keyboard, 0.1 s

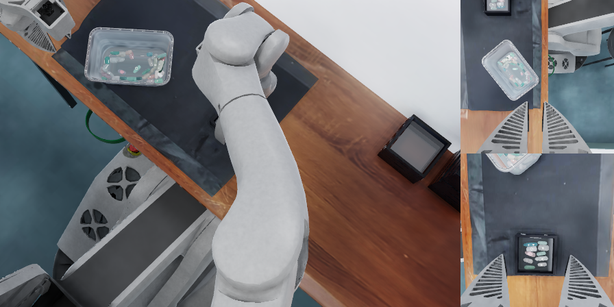R 25 1050 351, -1 100 0, 66 0 75, 118. L -304 920 448, 3 100 2, -66 3 -75, 27. Camera 1097, 0 97 25, 100 0 0

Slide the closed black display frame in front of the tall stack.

R> a1 f5
